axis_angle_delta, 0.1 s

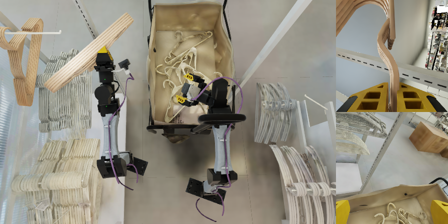R 372 62 735, 21 93 -29, 89 -5 46, 79. L 374 396 852, 82 32 48, 43 21 -88, 4. Camera -2 -2 1658, 26 9 -96, 34 -94 1

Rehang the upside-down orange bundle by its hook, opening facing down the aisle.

right position: -3.1 1.7 3.8; rotation: 0.59 -0.51 0.63 8.5; gripper: 8.0
left position: 3.1 -7.2 -4.3; rotation: 0.66 0.16 -0.73 22.0; gripper: 0.0
